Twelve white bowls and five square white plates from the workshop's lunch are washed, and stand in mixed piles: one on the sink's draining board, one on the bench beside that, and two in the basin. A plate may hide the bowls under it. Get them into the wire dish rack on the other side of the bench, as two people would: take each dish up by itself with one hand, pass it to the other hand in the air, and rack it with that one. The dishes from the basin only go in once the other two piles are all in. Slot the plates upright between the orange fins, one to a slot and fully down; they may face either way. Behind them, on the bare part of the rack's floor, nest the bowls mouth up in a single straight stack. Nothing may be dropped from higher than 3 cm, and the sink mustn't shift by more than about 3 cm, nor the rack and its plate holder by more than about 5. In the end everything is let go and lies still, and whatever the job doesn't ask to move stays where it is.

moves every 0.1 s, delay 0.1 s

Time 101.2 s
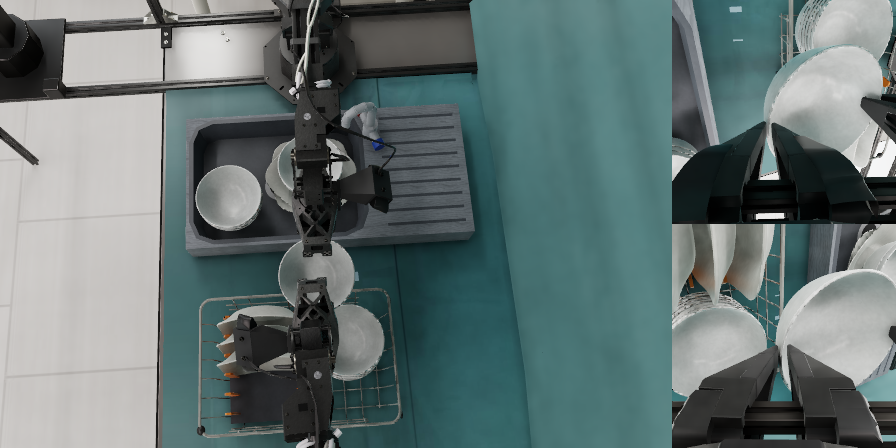C573 R493767294498589546493454588003 L492763322502595468505468405003

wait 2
L499499501499500500532
L499497501499500500532
L499492504501500500522
R499497500 L499489508
R501494497 L495481514502505500500
R503491494500501500498 L492476521502509500500
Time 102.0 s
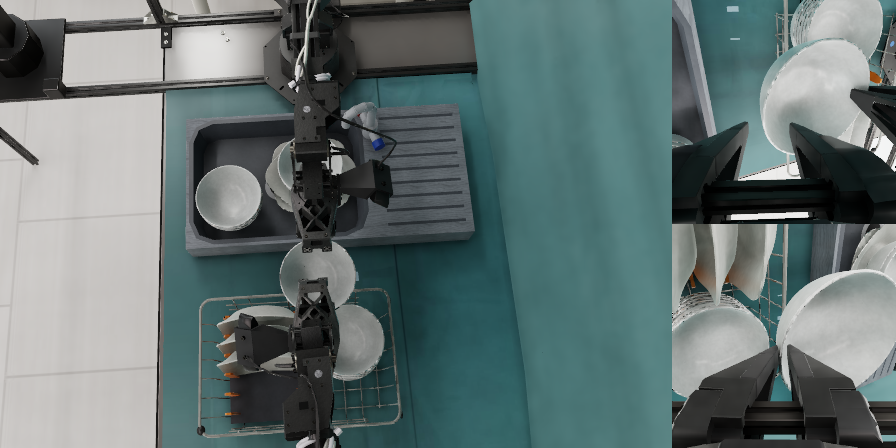C573 R493768294498589545494455589003 L492759324502594466505466406033

R509483484500503500498 L481493531502523500500
R514478477500504500498 L473514538503535500500
R520476466501506499498 L463539547505546500500
R524479458500507499498 L456553552506553500500
R524497457499506500498 L452560554506556499500
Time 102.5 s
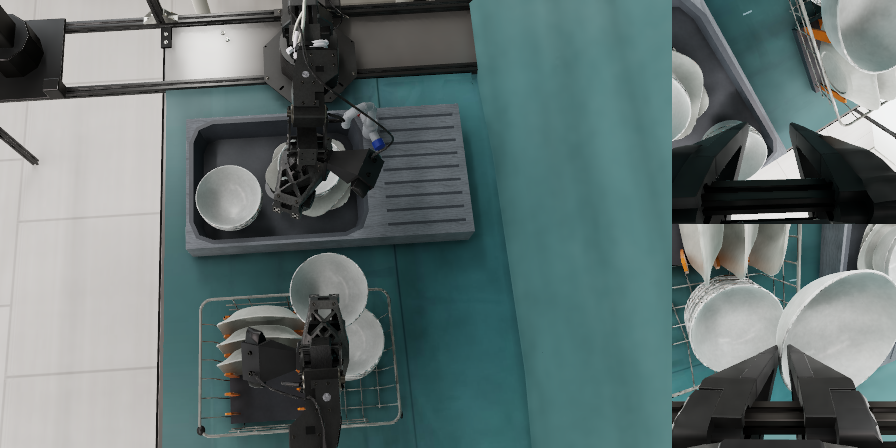C573 R498761284501590544499456590003 L484759338489594469459467415033

R523513460499506500498 L452563555506556499500
R516526471499504500498 L458562548505547499500
R510533480499502500498 L463560540505538500500
R505527490 L475548527505523500500
R502519496 L484538517505511500500
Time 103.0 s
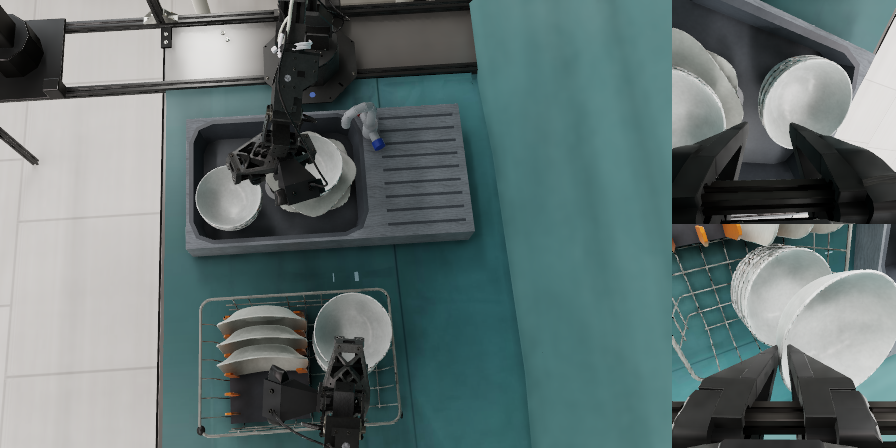C573 R506769270504591542506458590003 L467781356475596484411471465033

R500510499 L492527511505504500500
R500504500 L495520509506502500500
L496515508506502500500
L496514508505502500500
L497513508505502500500
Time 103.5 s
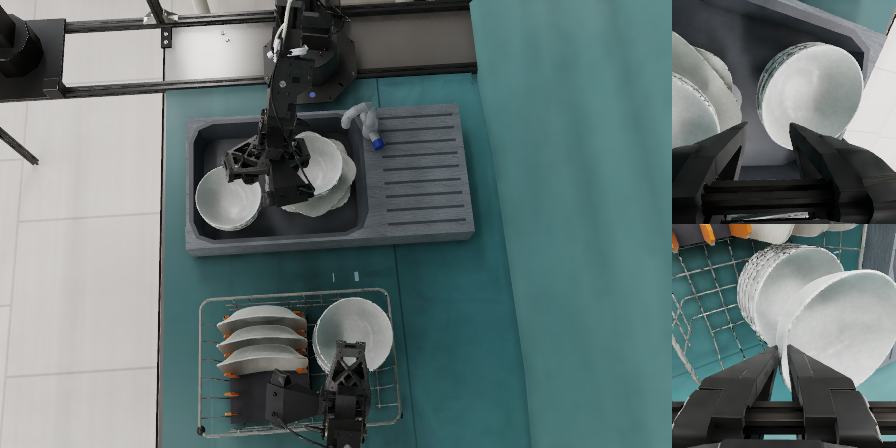C573 R506772269504591542506458590003 L464786357475596486409471470033

L497513508505502500500
L498510507504501500500
L498506505
L499503503
hold
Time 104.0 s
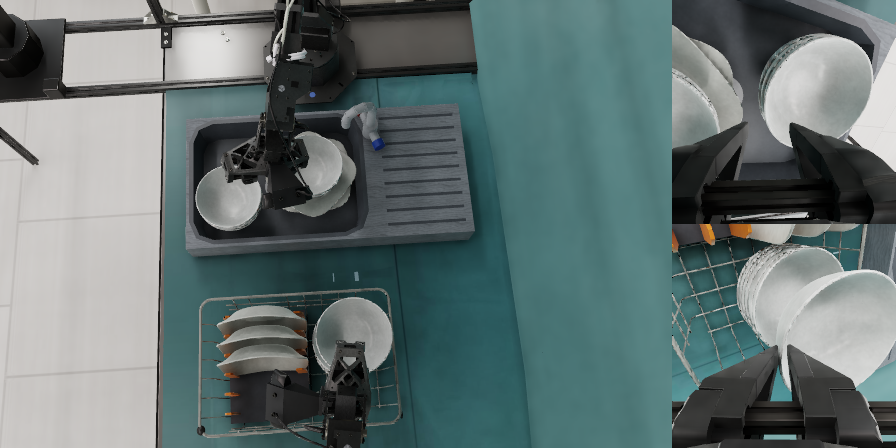C573 R506772269504590542506457590003 L464789359475596490409473470033

hold
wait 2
R498506500498499500498 L500506500
R496512499497497500498 L499511500501500499500
R494523499495496501498 L497517498
R493530498495495502498 L494519497
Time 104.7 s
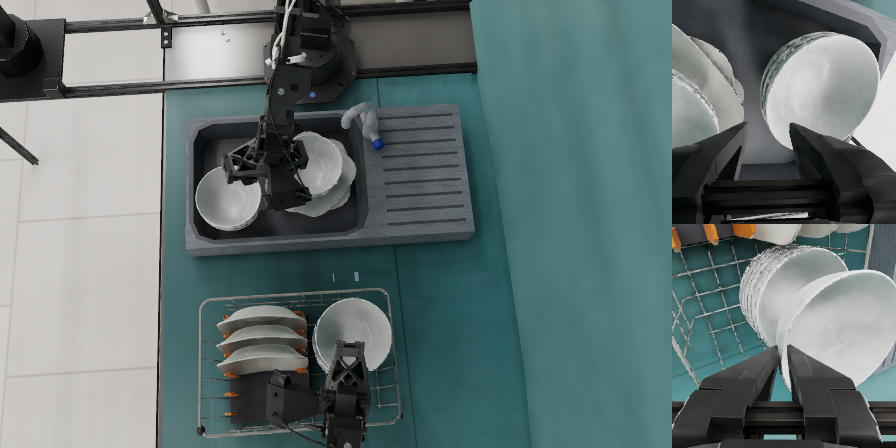C573 R506775269503591541504459591003 L463791360475596491409473470033

R495528499496496501498 L496515497
R497522499498498501498 L497510498
R498515499 L498505499499500500493
R498510499 L499502499499500500493
R499506500 L499500499500500500488
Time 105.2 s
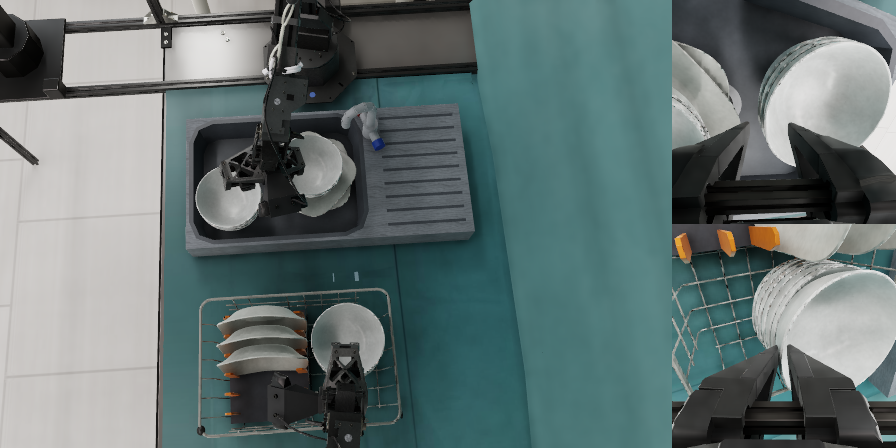C573 R504784269500593538501462593003 L462796359475596491408474470029

R499504500 L500500499500500500492
R499503500499500500516 L500500499500500500488
R499502500499500500516 L500499499499500500492
R499502499499499500511 L500500499499500500484
R499502499 L499500499500500500488
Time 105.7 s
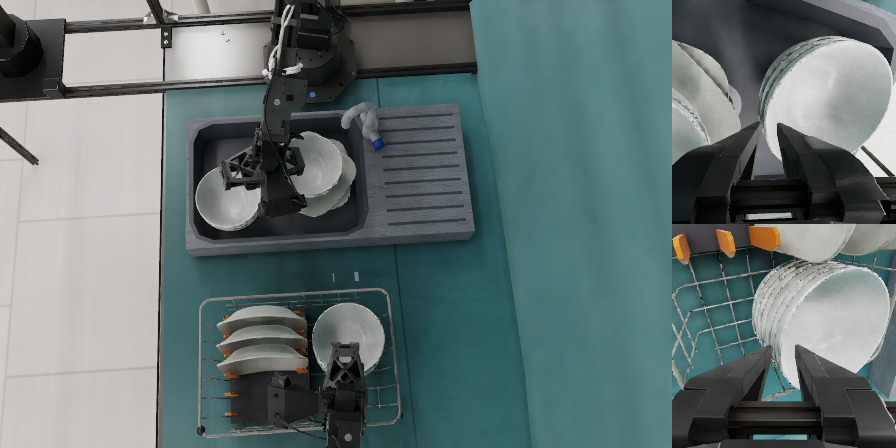C573 R504785269500592538501462592016 L462797359475597491408474470007

R499500499
R499498498
R499490495 L500493500
R500483493 L500485500
R498468497 L501465498499499500497
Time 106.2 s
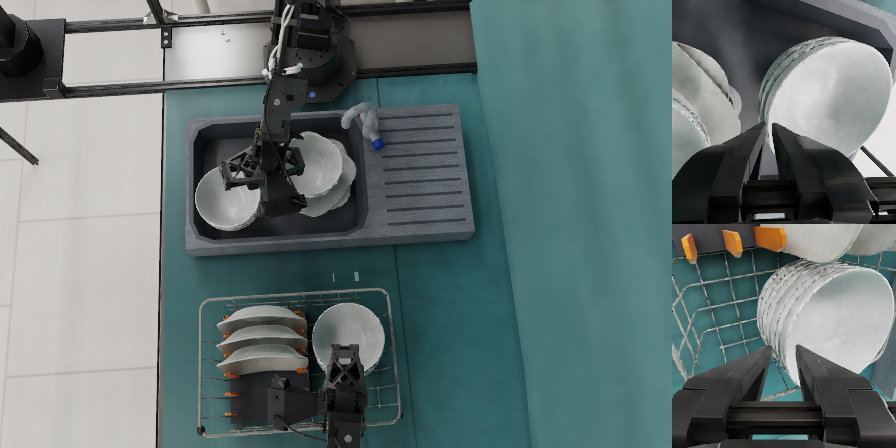C573 R504784267500593537501463593017 L462796359475597492408474470003

R497459500 L502447496498498500497
R492451512502499499526 L512434482497484501498
R487446522503497499526 L523429469496472501498
R484445530503496499514 L539438454495457501498
R484445534502496499500 L549448446495448501498
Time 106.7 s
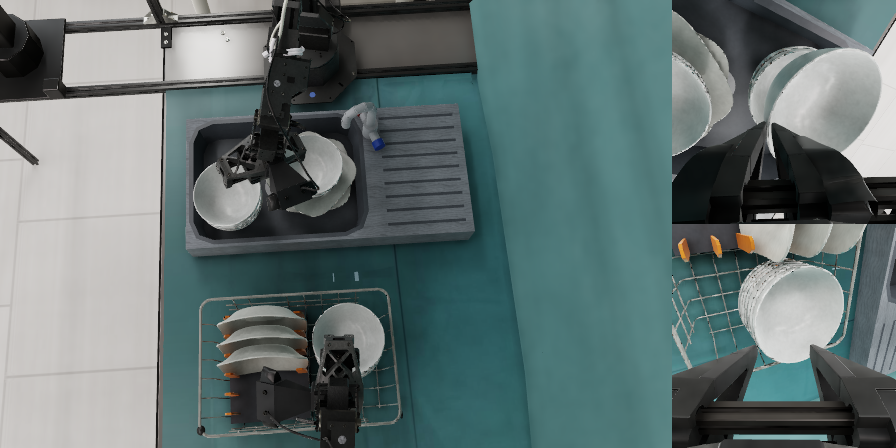C573 R502766271500592538499462592041 L465776354477597488418474450003

R484450535502497499500 L553458442495444501498
R485455534502497500500 L554463442495444500498
R487469530502498500500 L548467448495451500498
R490481527502498500500 L544470453495457499498
R493493519 L533476466496469499498
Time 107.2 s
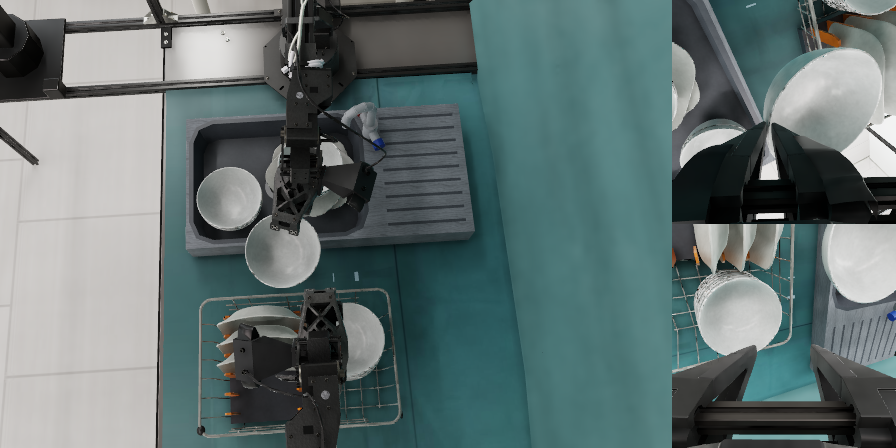C573 R496749286499592540495460592042 L484761330493596471481470406003

R496500513 L525480477496479498498
R497499507 L515485488497489498498
R498497503 L509488494497495499498
R499496502 L507489497497497499498
R499495501 L507489497497498499498
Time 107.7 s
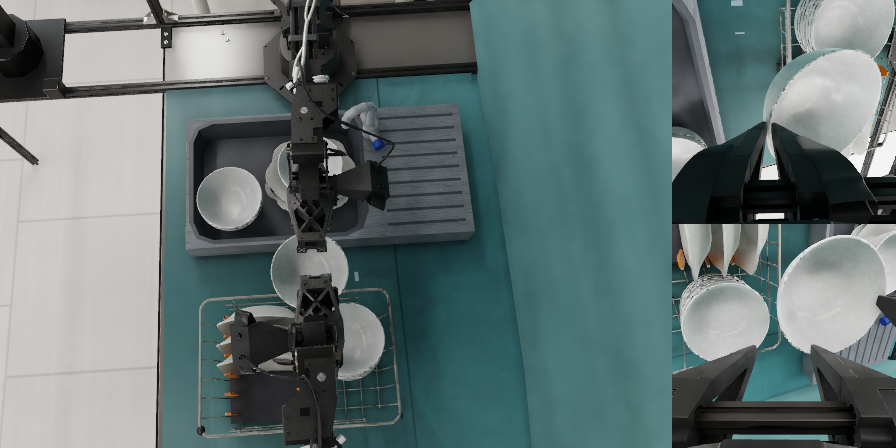C573 R495749290499592540494460592042 L490758323501595470503470405003

R499496500 L507490497497498499498
R499495501 L506490498497498499498
R499496500 L506492498498498499498
R499496501 L504493499
R499497500 L502495500
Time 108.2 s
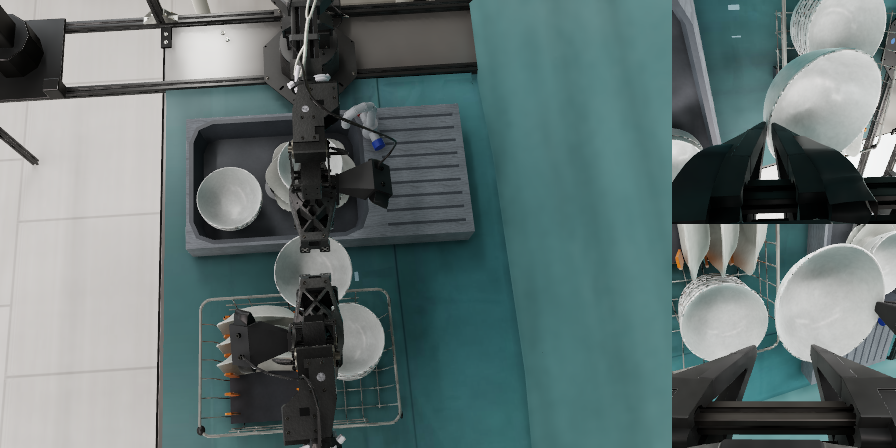C573 R494749290499592540494460591042 L492757323502595468504468405003

R499498499 L501498500
L500498500
L499498500
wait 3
R497510498505500498500
R494520496509501497500
R494530503507500497500
R497534511502499498500
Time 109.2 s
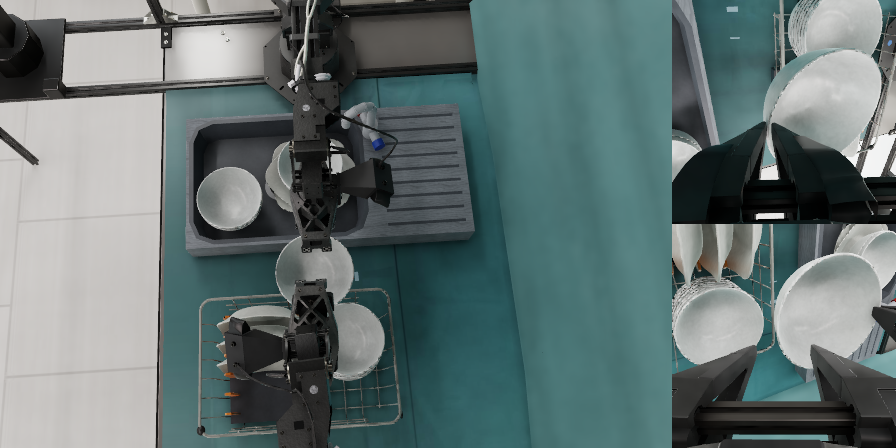C573 R493751290501588547493453588042 L492756322502595468505468405003

R501528512
R502522510
R503515505498501499490
R504511502498501499490
R504509500498501500484
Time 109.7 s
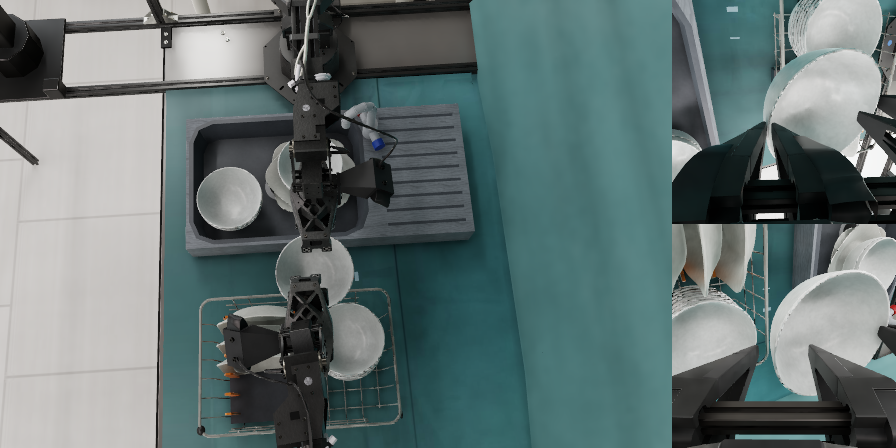C573 R491758294501587550492450586036 L492756322502595468505468405003

R503509499498501500489
R503509499498501500483
R503509499498501499488
R503506499498500500482
R502504499499500500488
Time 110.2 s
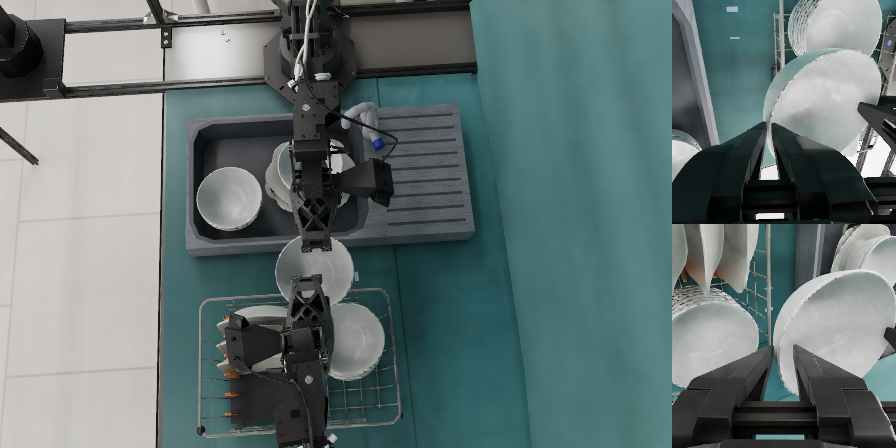C573 R492759294501587549492451587008 L492756322502595468505468405003

R501502500
hold
hold
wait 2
L500498500499500500532
L500497501499500500532
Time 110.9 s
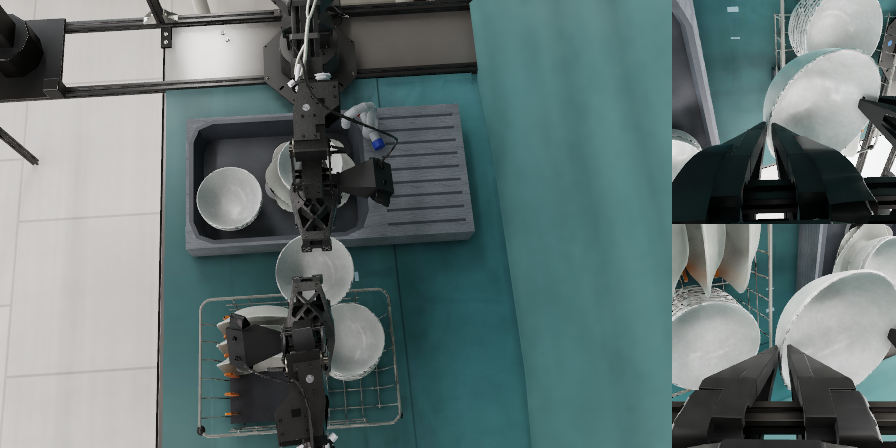C573 R492760294501588548492452587002 L492756322502595468505467406007

L500492503500500500523
R499497500 L500490505501500500505
R500498497 L497484512502502501500
R502498494500501500499 L495478518502504500500
R507497485500502501499 L487493527503513500500
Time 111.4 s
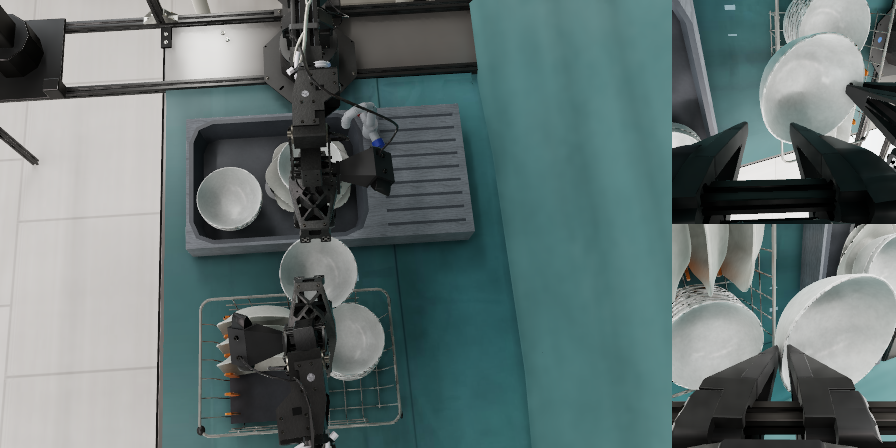C573 R493761293502588547493453588002 L492749325502594465504465406033

R511498478500503501499 L480511533503521500500
R517499468499505501499 L470538542505529500500
R519502461498506501499 L463555546505534500500
R521507458498506502499 L459565550506537499500
R520511458498506502499 L459567551506538499500
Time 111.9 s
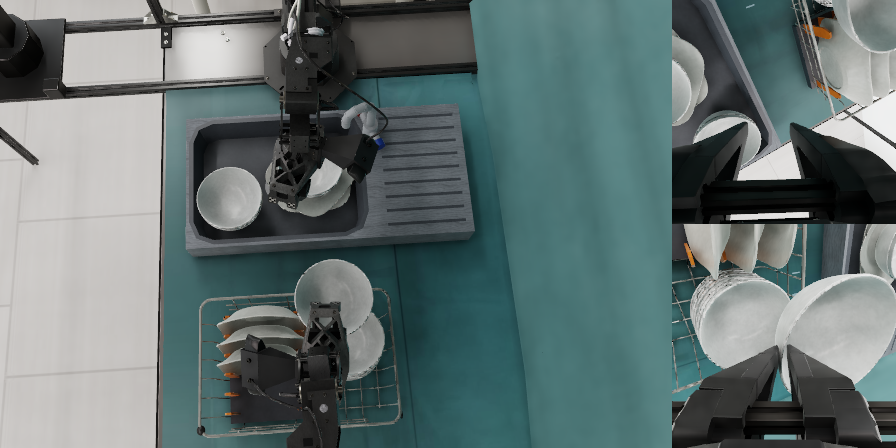C573 R499762281504589545500455589002 L482755341491594467467466412033

R516515467498505502499 L460569551506537499500
R511519476498503501499 L461570551506536499500
R505516487 L466566542506529499500
R501513494 L470562534506524499500
R499507498 L481550522505514500500
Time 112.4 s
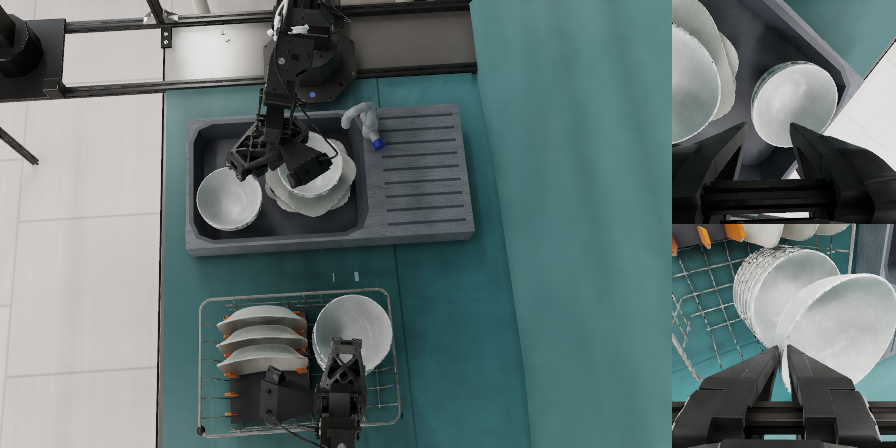C573 R505769270505591542506458590002 L466779359479595477425469441033

R499503500 L489540514505507500500
L495529510506503499500
L498522509506501499500
L499518509506501499500
L500516509506501499500
